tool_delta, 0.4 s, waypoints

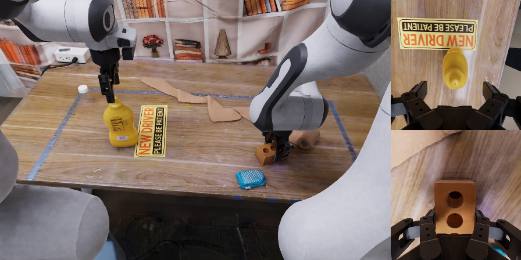R 276 704 621, 0 100 0, 37 0 -93, 48. L -227 512 676, 0 100 0, 5 0 -100, 85. Camera 731, 2 70 71, 100 -3 0

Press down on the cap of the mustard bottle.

R498501493500500501537 L502499564500500496500
